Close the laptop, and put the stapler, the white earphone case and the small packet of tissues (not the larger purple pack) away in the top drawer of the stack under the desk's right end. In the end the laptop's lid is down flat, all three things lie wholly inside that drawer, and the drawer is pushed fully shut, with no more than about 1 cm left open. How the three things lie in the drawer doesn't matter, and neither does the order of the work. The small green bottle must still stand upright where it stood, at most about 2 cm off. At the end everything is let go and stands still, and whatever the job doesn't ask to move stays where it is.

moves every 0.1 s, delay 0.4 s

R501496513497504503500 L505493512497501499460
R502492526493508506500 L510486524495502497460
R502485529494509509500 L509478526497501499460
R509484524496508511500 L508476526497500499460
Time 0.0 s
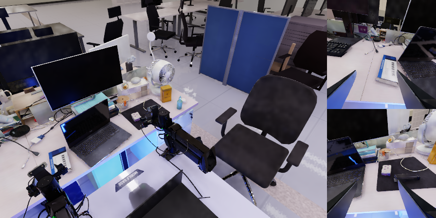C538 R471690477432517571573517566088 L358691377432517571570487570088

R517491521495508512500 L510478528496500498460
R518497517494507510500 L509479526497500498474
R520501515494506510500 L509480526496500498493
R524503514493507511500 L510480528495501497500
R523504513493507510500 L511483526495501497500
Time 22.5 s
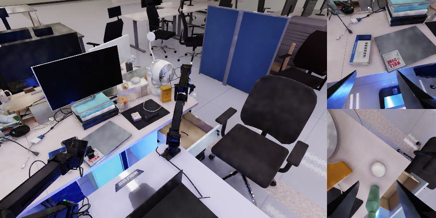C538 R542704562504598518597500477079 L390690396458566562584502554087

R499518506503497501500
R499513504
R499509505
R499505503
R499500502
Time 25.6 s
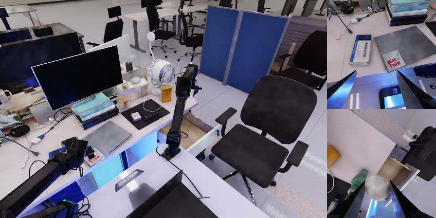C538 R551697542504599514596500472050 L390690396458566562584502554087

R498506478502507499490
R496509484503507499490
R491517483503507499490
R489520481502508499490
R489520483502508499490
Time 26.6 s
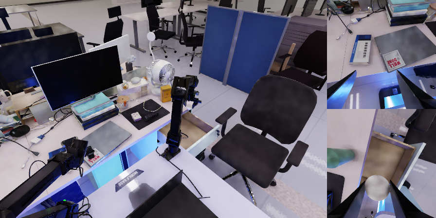C538 R547706515507599513587500451050 L390690396458566562584502554087

R489522482502508499490
R489522482502508498490
R489522482502508498490
R489523482502509499490
R488523482502509499490
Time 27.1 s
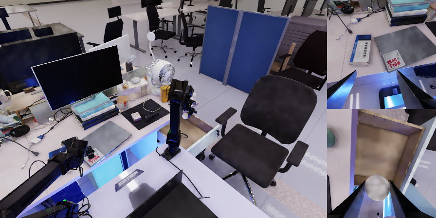C538 R540717504509599512581499442050 L390690396458566562584502554087

R488523482502508499490
R489524482502508499490
R490525483502509498490
R491524484502508498490
R496528493502506499490
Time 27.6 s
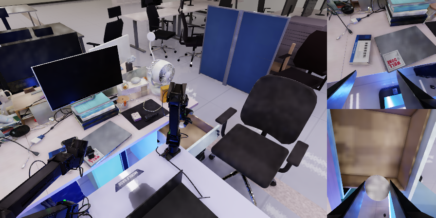C538 R534729492511599511574499433050 L390690396458566562584502554087

R500534500502504499490
R502535504503502499490
R502535505503501498490
R502535505502501498490
R502532504
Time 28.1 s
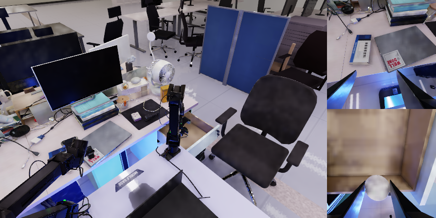C538 R529743484513599509567498426050 L390690396458566562584502554087

R502520504
R502516504
R502517502
R501517499
R501514500
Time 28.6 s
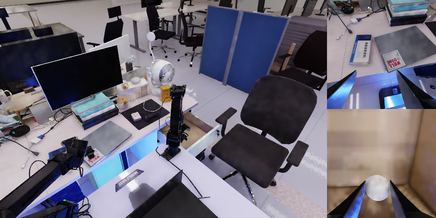C538 R529759484513599510567498426050 L390690396458566562584502554087

R502511501
R502509500
R501508499
R501508499
R501508498
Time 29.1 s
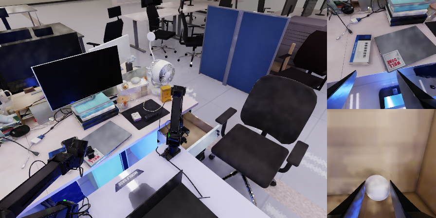C538 R529766485513598511567499426050 L390690396458566562584502554087

R501507498
R501504498500501499519
R501502498500501499519
R501501498500501499514
R501501497
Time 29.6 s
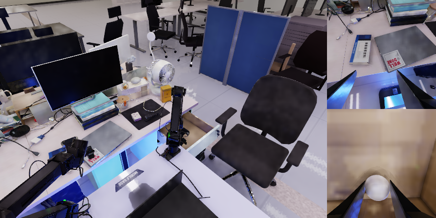C538 R529770486513598511567499426050 L390690396458566562584502554087

R501500497
R501500497
R501501498
R500500499
hold
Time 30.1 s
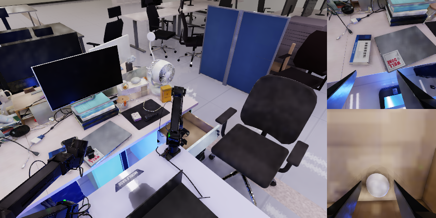C538 R529771486514598512567500425068 L390690396458566562584502554087

hold
hold
hold
R500478500
R500455500
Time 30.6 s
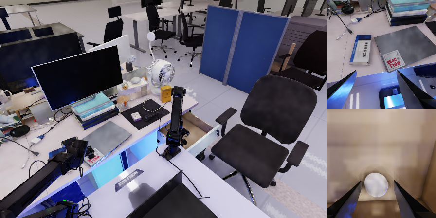C538 R529771485514598511566499425068 L390690396458566562584502554087

R500445499
R499446494
R497447492496499502500
R497447493496500502500
R491449497496499502500
R486450499496499503500
R478453504496500503500
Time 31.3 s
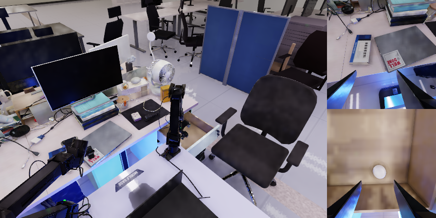C538 R530748487516598514566500424068 L390690396458566562584502554087

R472455508496501504500
R467462511495501504480
R464467513495501504480
R464477513496502503490
R466484513497502503500
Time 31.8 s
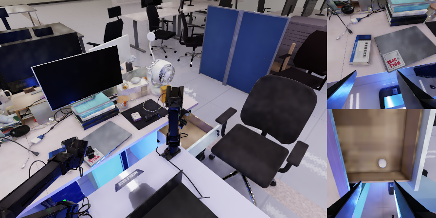C538 R524723490514598512567500426068 L390690396458566562584502554087

R472489511497502503500
R472490512498501503500
R469491514497501503500
R470492514498501502500
R470492514498501502500
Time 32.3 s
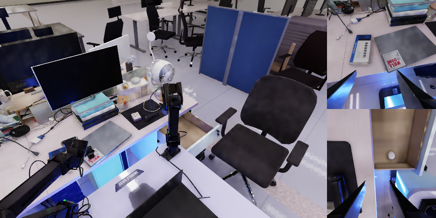C538 R508711498510599508567499426049 L390690396458566562584502554087

R470491513497501502500
R473492513498501503500
R483495506498501502500
R486495505
R485495505498501501500
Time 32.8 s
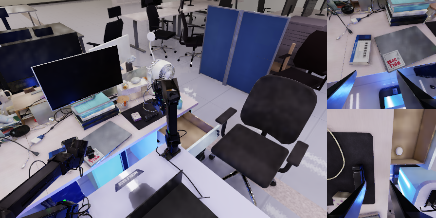C538 R494707505508600505567498426049 L390690396458566562584502554087

R486495506
R488496504
R490497503498500502500
R491497503
R492497502
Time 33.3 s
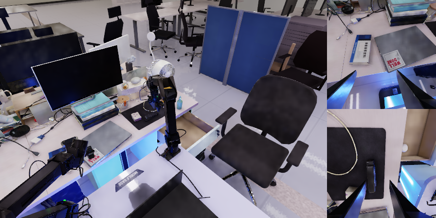C538 R486705510507600504566498425049 L390690396458566562584502554087

R492497502
R492497502
R493498502
R495498500
R498499499
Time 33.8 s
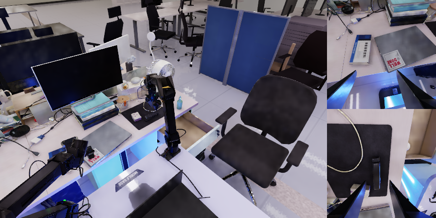C538 R482704512506600503566498425049 L390690396458566562584502554087

R498499499
R498499499
R498499499
hold
hold
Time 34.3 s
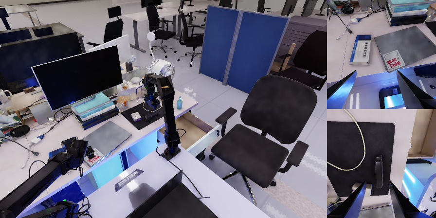C538 R480703513506600502566498425049 L390690396458566562584502554087

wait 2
R500515500500502501500
R499530499500503501500
R499526500
R499526502
R499532503502501500500
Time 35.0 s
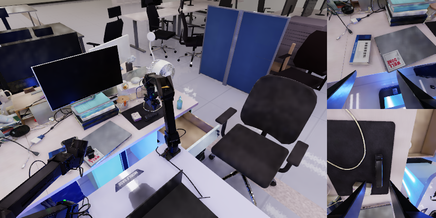C538 R480704512505600502566498425049 L390690396458566562584502554087

R499526502
R499517503
R500513503
R501510501
R501505501
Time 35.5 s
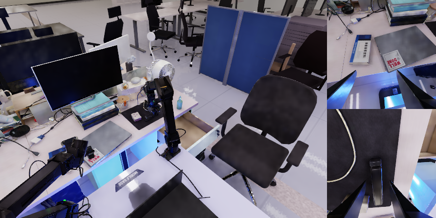C538 R480718511505600501564497423049 L390690396458566562584502554087

R501501502501500500460
R501501501500500500460
R502501500500500500473
R501501501500500500484
R501501501500500500484
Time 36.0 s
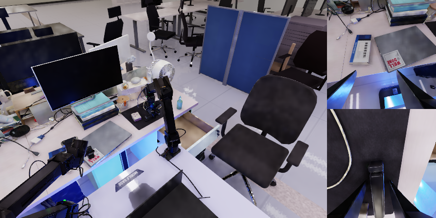C538 R479722512505600502564498423041 L390690396458566562584502554087

R501501500500501500484
R501492501
R501483501
R512465497
R521450494
R517462496
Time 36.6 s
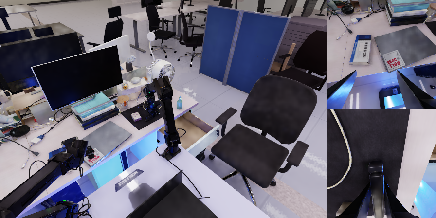C538 R480722512505600502564498423024 L390690396458566562584502554087

R506484497
R500497497
R498498498
R498498499
R499498499
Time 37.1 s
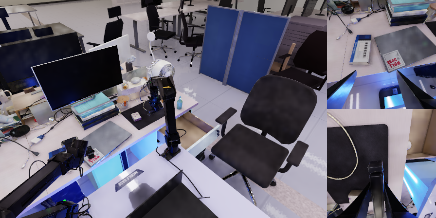C538 R486709512505600502562499421024 L390690396458566562584502554087

R500498500
R500498500
R500498501
hold
hold
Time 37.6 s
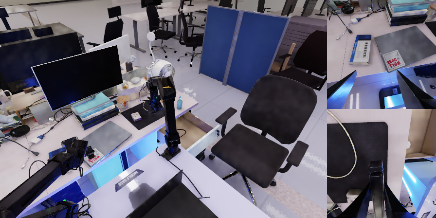C538 R485709511505600501563498422024 L390690396458566562584502554087

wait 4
R514501494500492500490
R528502488500484500490
R524502491500487500490
R522503492500485500490
R527504490500482500490
R523503491500486500490
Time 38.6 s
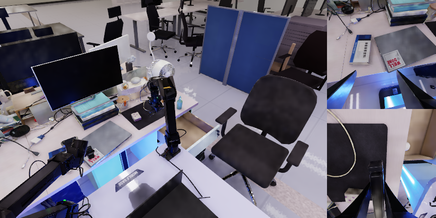C538 R488708509505600502567498426024 L390690396458566562584502554087

R523503491500485501490
R528504489500482501490
R522504491500486500490
R522505492500485500490
R527507491500481501490
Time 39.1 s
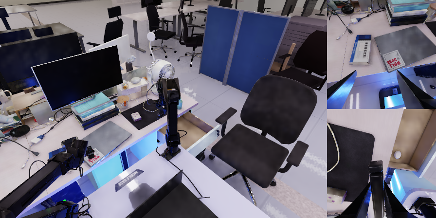C538 R501708504504600502582498443024 L390690396458566562584502554087

R522505493500486501490
R520508494500484501490
R524513494501481502490
R531519494500478501490
R530522498500477501490
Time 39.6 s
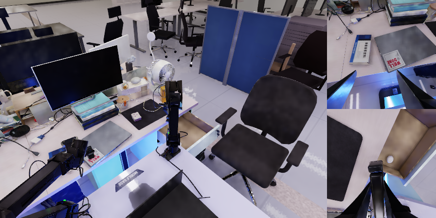C538 R514710499503600503593498464024 L390690396458566562584502554087

R516515501501484501490
R515518501501484502490
R520524502500482502490
R517521501500486501490
R517520502500485501490
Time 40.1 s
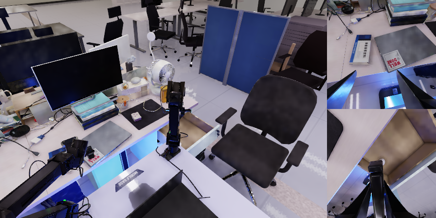C538 R527716497502600503600498492024 L390690396458566562584502554087

R521524502500482501490
R516520501500486501490
R516520502501485501490
R520525502501482502490
R516521500500486502490
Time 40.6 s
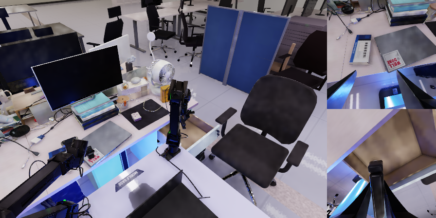C538 R535724497500600503599500515024 L390690396458566562584502554087

R513522501501484502490
R515528502501481502490
R512521502501487501490
R503524502501493501490
R499533502501497501490
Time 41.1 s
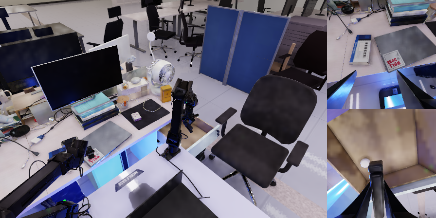C538 R545734497499600502592500538024 L390690396458566562584502554087

R497538500
R497538500
R498537501
R498535500
R498524500
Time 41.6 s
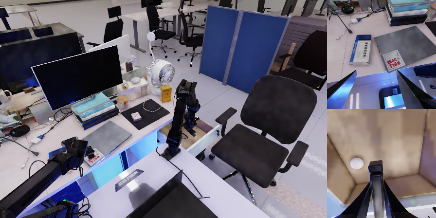C538 R548746497498600502586501551024 L390690396458566562584502554087

R498520500
R497520499
R497520498
R497516498
R497513499
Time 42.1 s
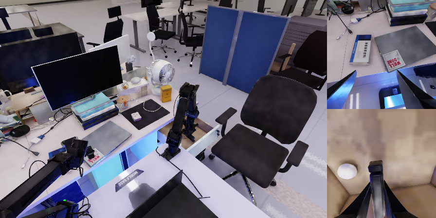C538 R549761497498600502586501552024 L390690396458566562584502554087

R497512499
R497511498
R497511497
R497511497
R497510497
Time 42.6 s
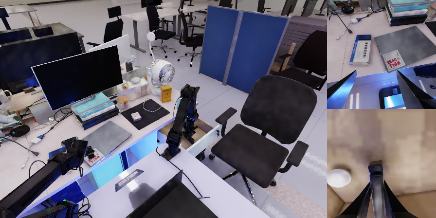C538 R549767498498600503585500552024 L390690396458566562584502554087

R497507497500500502519
R497504497500500502519
R496503497500500502514
R496504496
R496504496
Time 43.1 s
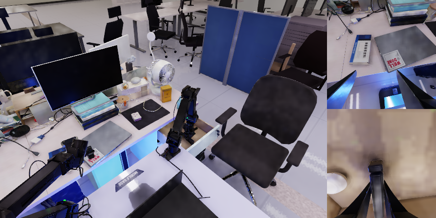C538 R549771498498600503585500552026 L390690396458566562584502554087

R495504496
R496503496
R497502498
hold
hold
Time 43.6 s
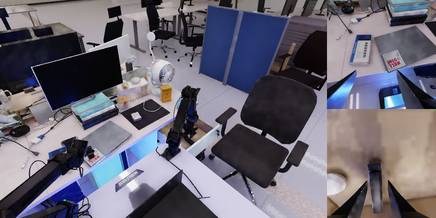C538 R549771498498600503585500552042 L390690396458566562584502554087

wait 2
R500476500
R500453500
R500439501
R499440498
R491443496
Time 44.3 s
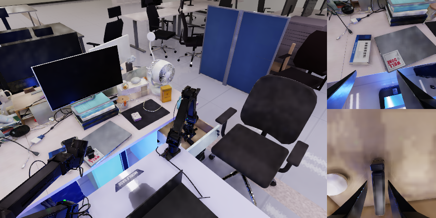C538 R548770497496600503585502552042 L390690396458566562584502554087

R485445497499500502500
R474449499500500502500
R466452501501500503500
R461454501502500503500
R460454502503501503500
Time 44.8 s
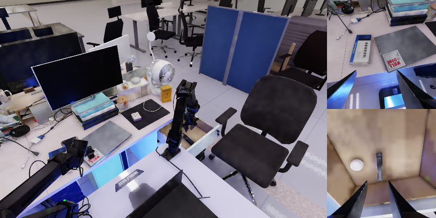C538 R547743498497600504585500552042 L390690396458566562584502554087

R458459502503502503540
R456465503503502503540
R458476503502502503530
R462484503502502502511
R467489503
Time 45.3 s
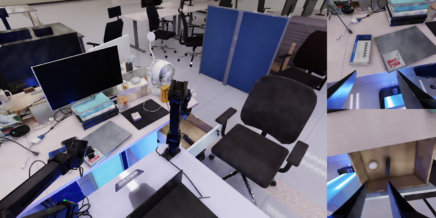C538 R530721500494599509584501554049 L390690396458566562584502554087

R467490504503502501500
R466491505503502501500
R468492506503502501500
R468492507504502500500
R466492508504502500500
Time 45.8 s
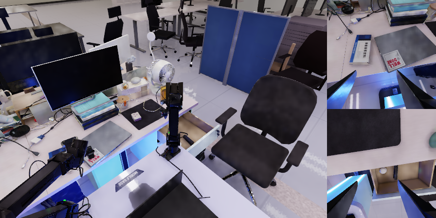C538 R511712501490599511584502554086 L390690396458566562584502554087

R467492508504502501500
R467493507504502501500
R466493507504502501500
R467493508504502501500
R466492508504502501500
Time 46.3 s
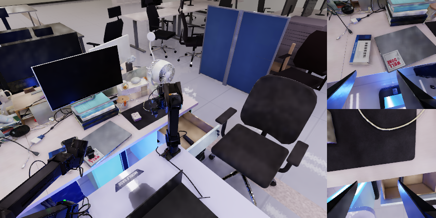C538 R494709502488598515584502555086 L390690396458566562584502554087

R465492508504502500500
R466492508504502500500
R466492508504502501500
R466492508504502501500
R468492508504502501500
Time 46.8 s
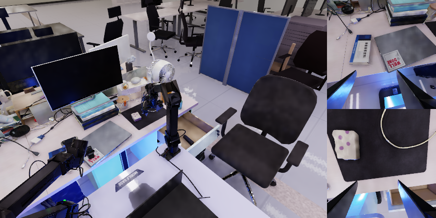C538 R477707504486597518584502555086 L390690396458566562584502554087

R480494506503502501500
R484495506503502501500
R484495506503501500500
R483494506503501500500
R486495504503501500500
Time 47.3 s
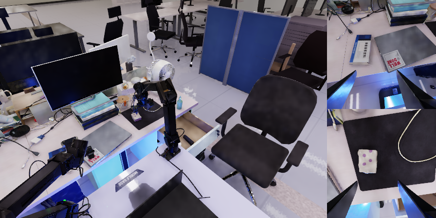C538 R461705506485596521584501555086 L390690396458566562584502554087

R490495504
R493496505
R493496504
R493496503502501500500
R493495504
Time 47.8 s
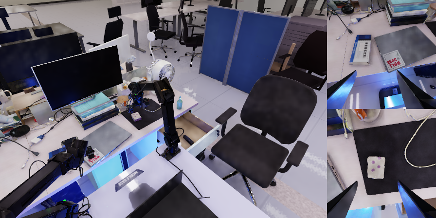C538 R453704507484596523584501554086 L390690396458566562584502554087

R493495504
R496497503
R499497503
R500497503
R500497503
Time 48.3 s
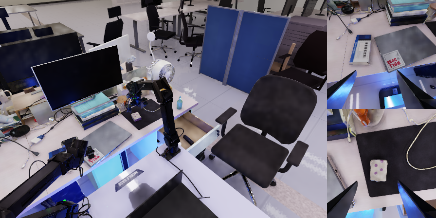C538 R450704508484596524584501554086 L390690396458566562584502554087

R500497503
R501496503
R500497502
R500498501
hold
